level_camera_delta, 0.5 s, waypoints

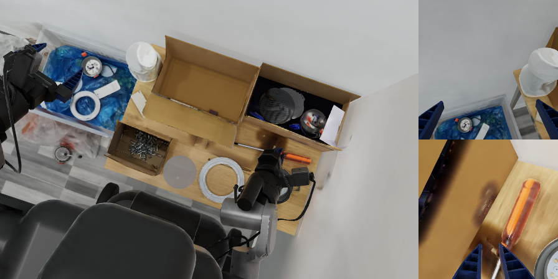R 212 1146 41, 41 75 52, 19 48 -85, 18. L -341 942 252, 44 58 68, 83 0 -55, 102. Camera 1199, 1 100 7, 100 -1 0

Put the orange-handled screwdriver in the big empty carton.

R471499504488526523499
